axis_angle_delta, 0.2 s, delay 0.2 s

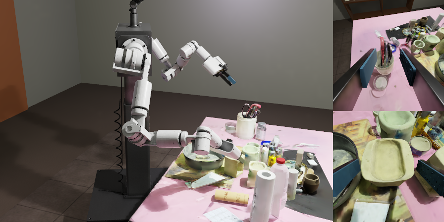R 449 -467 94, 54 52 -66, 69 -72 0, 94. L 544 18 319, 63 -51 -59, -63 -78 0, 36. Base. Camera 35 -2029 905, 6 94 -34, 100 -7 0

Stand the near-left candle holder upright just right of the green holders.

right position: -3.7 -3.6 5.9; gripper: 9.4
left rotation: -0.43 -0.84 -0.34 0.1; gripper: 3.6
